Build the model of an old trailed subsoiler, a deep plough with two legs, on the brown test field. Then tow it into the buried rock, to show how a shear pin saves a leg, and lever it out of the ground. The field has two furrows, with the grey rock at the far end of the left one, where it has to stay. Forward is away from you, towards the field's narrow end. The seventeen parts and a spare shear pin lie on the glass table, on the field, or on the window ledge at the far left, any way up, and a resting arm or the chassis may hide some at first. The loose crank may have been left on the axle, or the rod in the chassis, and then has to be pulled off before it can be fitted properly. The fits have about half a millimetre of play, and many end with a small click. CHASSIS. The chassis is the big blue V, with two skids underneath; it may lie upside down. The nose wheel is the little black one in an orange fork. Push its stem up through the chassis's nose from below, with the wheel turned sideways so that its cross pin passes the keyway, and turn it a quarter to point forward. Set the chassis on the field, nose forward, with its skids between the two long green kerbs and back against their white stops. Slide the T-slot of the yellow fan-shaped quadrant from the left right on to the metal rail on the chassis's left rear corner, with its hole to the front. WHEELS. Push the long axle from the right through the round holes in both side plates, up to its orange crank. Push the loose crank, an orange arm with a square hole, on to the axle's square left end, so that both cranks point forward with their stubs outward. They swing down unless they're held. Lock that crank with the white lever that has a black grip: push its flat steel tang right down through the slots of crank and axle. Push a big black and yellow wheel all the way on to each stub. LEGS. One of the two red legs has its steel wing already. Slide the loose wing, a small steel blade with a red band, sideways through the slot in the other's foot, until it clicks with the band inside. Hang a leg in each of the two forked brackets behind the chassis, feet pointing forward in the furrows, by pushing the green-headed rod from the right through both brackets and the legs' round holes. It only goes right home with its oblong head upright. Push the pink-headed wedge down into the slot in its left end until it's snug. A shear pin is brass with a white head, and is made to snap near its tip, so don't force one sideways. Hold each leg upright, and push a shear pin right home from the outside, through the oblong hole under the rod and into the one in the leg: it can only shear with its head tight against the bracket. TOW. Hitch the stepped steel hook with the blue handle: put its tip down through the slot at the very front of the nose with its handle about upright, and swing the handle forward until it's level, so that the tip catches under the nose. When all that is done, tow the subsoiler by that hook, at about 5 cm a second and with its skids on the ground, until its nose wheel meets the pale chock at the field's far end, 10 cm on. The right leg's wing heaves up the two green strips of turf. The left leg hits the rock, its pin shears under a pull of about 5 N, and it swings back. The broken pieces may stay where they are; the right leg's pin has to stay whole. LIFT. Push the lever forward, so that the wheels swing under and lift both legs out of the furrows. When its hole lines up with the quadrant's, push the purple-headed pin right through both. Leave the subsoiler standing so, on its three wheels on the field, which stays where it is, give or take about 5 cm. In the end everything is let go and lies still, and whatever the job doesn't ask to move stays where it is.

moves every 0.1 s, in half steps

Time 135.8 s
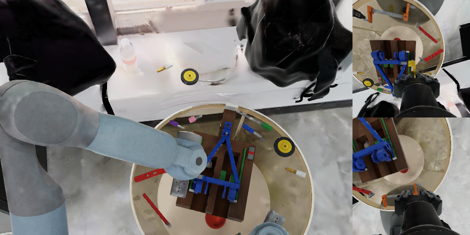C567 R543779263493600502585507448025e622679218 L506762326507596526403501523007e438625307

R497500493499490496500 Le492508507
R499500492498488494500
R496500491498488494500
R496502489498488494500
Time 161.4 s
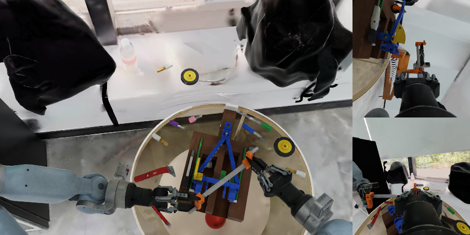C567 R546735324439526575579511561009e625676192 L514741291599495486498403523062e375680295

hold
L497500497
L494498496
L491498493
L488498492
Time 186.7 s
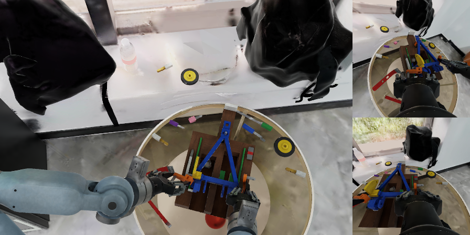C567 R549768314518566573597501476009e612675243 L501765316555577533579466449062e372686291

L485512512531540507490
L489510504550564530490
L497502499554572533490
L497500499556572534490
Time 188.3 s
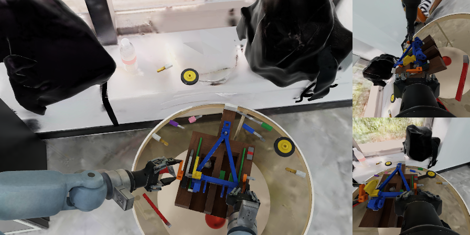C567 R549768314518566573597501476009e612675243 L500766323578552536480574435062e365680281

L506506509508504493490
L511506506508506493490
L510508503506506493490
L503504503505502496490
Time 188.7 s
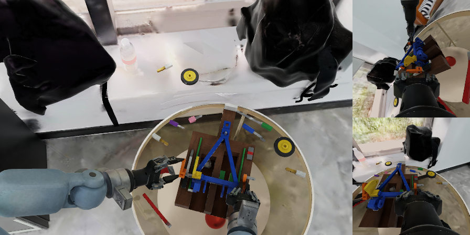C567 R549768314518566573597501476009e612675243 L502767325582546535482578440062e366681283

L500504500
hold
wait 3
L499500496
L499502496
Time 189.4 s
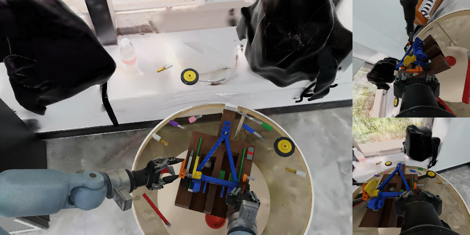C567 R549768314518566573597501476009e612675243 L502767324582545536482578440062e366682284

L502502495
L505500496
L509498494
L510498494
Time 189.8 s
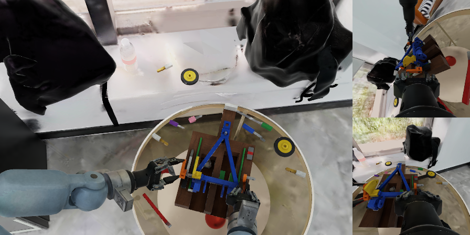C567 R549768314518566573597501476009e612675243 L503768324581546536482579441062e367682285

L510498494
L511498496
L511498496
L511498496
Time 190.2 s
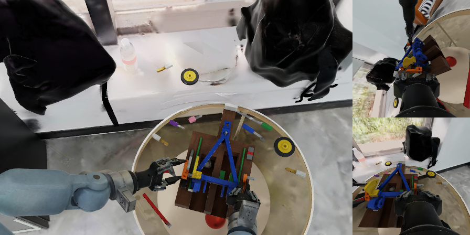C567 R549768314518566573597501475009e612675243 L504768324581546536482578441062e368683286

L515498494
L518498491
R496500500 L500500500500500500490
R495500498 L500500500
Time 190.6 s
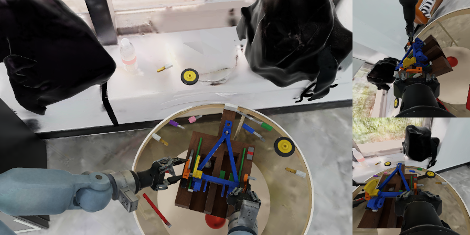C567 R549768314518566573597501475009e612675243 L505768324581545537483579441062e369683287

R496500500
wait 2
L500500500
L498498501499502503490
L496500500
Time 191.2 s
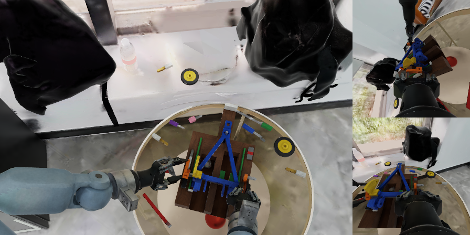C567 R549768314518566573597501475009e612675243 L505768324581546536481578441062e369683287

L494498500
L494500502
L496500501
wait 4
L500496500
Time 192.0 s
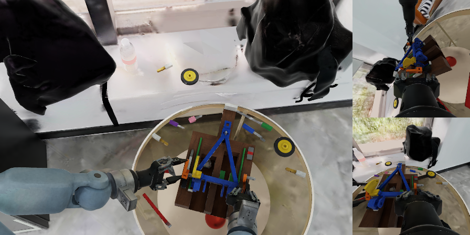C567 R549768314518566573597501476009e612675243 L505768324581547535481578440062e368683286

L501494497500498500490
L507494495
L515496494
L515498494
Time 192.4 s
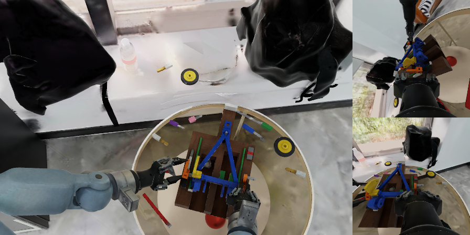C567 R549768314518566573597501475009e612675243 L505768324580547537481578440062e368683287

L514496492
L500500500500500500490
L500500500
hold
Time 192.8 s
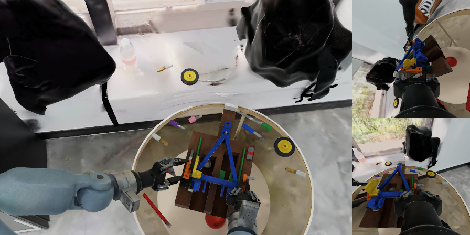C567 R549768314518566573597501475009e612675243 L506767324580547537481578440062e369683287

hold
hold
L507498497
L511496496499502498490
L511496496
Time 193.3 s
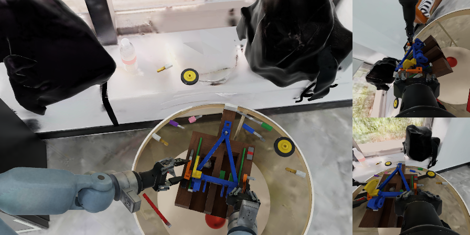C567 R549768314518566573597501475009e612675243 L507767324580547537481578440062e369683288

L509496496
L509496496
L507496497
L507496497
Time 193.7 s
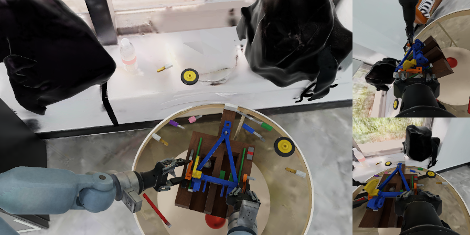C567 R549768314518566573597501475009e612675243 L508767323580547536481578440062e370683289

L507496497
L507496497
L509496496
L509496496
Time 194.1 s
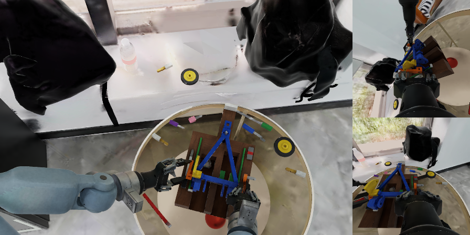C567 R549768314518566573597501475009e612675243 L508768323580547536481578440062e370684289

L507496497
L500500500
hold
hold
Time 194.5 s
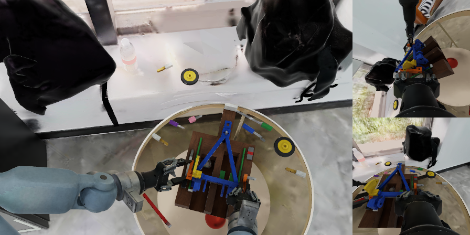C567 R549768314518566573597501475009e612675243 L508768323581547536482578440062e370684289

hold
hold
L502500499500500500514
L502500499501500502511
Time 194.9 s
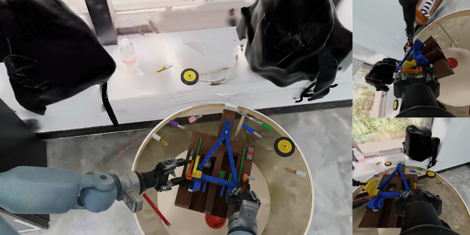C567 R549768314518566573597501476009e612675243 L508768324581547536481578440067e370684289

L500500500500500500509
hold
hold
hold
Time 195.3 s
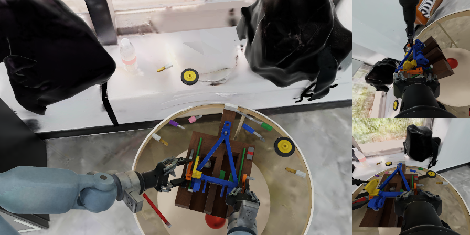C567 R549768314518566573597501476009e612675243 L508767323581547536482578440072e370683288

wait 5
L472474488
L443450475
L462460480
L494482491
